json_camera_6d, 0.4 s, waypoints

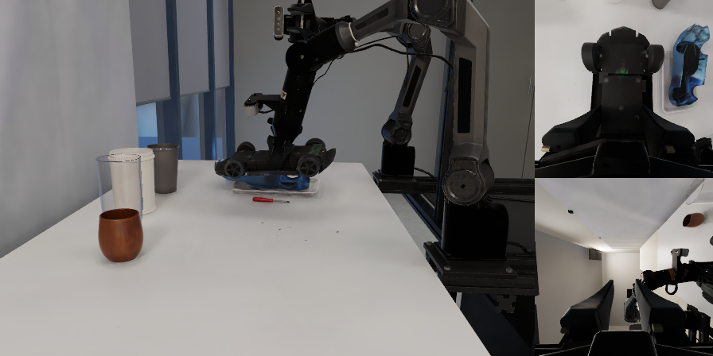R 59 -366 1021, -39 18 -90, -2 98 20, 33. L 24 -45 962, -22 85 48, 23 -43 87, 61. Camera 321, 0 -97 -23
{"right": {"position": [0.059, -0.366, 1.021], "rotation": [-0.920, -0.097, 0.380, -0.020, 0.979, 0.203], "gripper": 0.033}, "left": {"position": [0.024, -0.045, 0.962], "rotation": [-0.948, -0.303, 0.098, 0.228, -0.430, 0.874], "gripper": 0.061}}

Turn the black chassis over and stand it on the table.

{"right": {"position": [0.058, -0.366, 1.021], "rotation": [-0.920, -0.097, 0.380, -0.020, 0.979, 0.203], "gripper": 0.034}, "left": {"position": [-0.003, 0.018, 0.973], "rotation": [-0.915, -0.372, 0.155, 0.249, -0.219, 0.943], "gripper": 0.020}}
